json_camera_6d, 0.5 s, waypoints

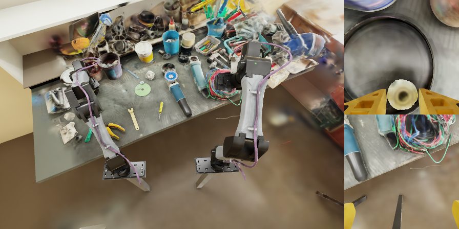R 249 -128 768, -2 4 100, 100 -4 2, 93. L -494 -154 1101, -22 17 96, 79 -55 28, 28. Camera 925, -2 -48 -88
{"right": {"position": [0.249, -0.128, 0.768], "rotation": [-0.036, -0.998, 0.041, 0.999, -0.035, 0.021], "gripper": 0.093}, "left": {"position": [-0.494, -0.154, 1.101], "rotation": [-0.571, -0.820, 0.015, 0.791, -0.546, 0.275], "gripper": 0.028}}

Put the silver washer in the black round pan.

{"right": {"position": [0.249, -0.128, 0.768], "rotation": [-0.036, -0.998, 0.041, 0.999, -0.036, 0.021], "gripper": 0.093}, "left": {"position": [-0.523, -0.166, 1.105], "rotation": [-0.583, -0.811, -0.060, 0.767, -0.573, 0.290], "gripper": 0.000}}
